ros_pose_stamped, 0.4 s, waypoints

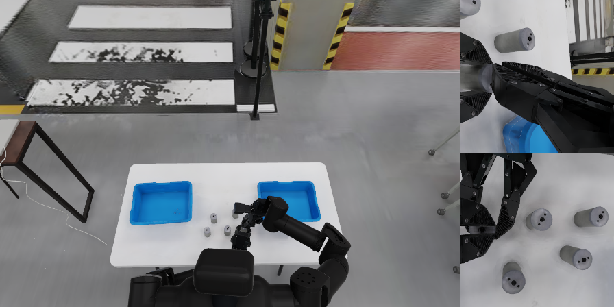R 411 -100 84, 0 34 -94, 100 0 0, 9. L 407 -102 40, 85 -24 -46, -26 -96 0, 35. Camera -91 -1 1458, 56 -2 -83, -1 -100 1
right_pose: {position: {x: 0.4108, y: -0.1001, z: 0.0843}, orientation: {x: -0.696, y: -0.696, z: -0.123, w: 0.122}}
right_gripper: {position: 0.0095}
left_pose: {position: {x: 0.4067, y: -0.1023, z: 0.0399}, orientation: {x: 0.848, y: -0.113, z: 0.513, w: 0.071}}
left_gripper: {position: 0.0346}

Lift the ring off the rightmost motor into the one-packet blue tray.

right_pose: {position: {x: 0.4103, y: -0.0987, z: 0.0873}, orientation: {x: -0.694, y: -0.699, z: -0.123, w: 0.123}}
right_gripper: {position: 0.0190}
left_pose: {position: {x: 0.4066, y: -0.1024, z: 0.0399}, orientation: {x: 0.848, y: -0.113, z: 0.513, w: 0.070}}
left_gripper: {position: 0.0271}
